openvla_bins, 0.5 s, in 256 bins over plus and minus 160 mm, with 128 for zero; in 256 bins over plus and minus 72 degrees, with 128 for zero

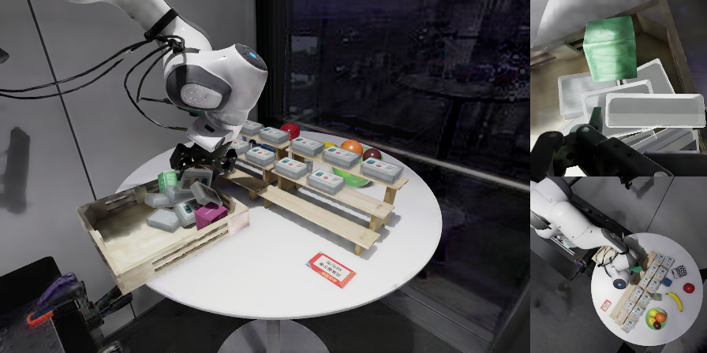R -173 5 746, -44 63 64, 84 5 54, 83. Camera 453, -1 -87 -49

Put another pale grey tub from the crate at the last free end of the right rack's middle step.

128 128 128 128 128 128 128
